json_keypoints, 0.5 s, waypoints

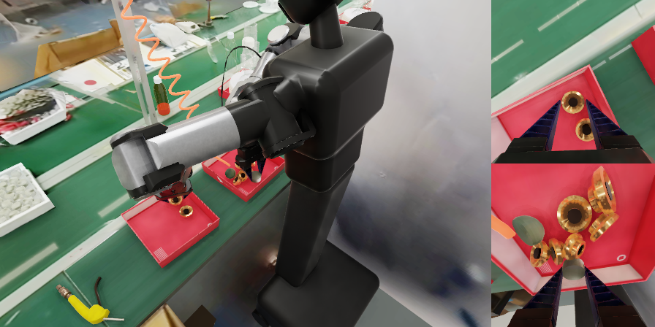R 165 42 35, -17 2 -99, -18 -98 1, 42. L 307 308 26, 30 -17 -94, -51 -86 0, 53. Camera -317 657 942, 44 -51 -73, -74 -67 2
{"right": {"points": [185.5, 39.7, 153.1, 171.0, 72.8, 34.6, 159.8, 11.8, 35.1]}, "left": {"points": [271.2, 328.6, 138.9, 288.4, 276.4, 26.1, 325.4, 339.3, 26.3]}}

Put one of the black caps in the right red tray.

{"right": {"points": [185.5, 39.3, 183.0, 170.1, 67.7, 64.7, 161.1, 17.5, 64.8]}, "left": {"points": [271.2, 328.3, 139.0, 288.3, 275.9, 26.3, 325.5, 339.3, 26.5]}}
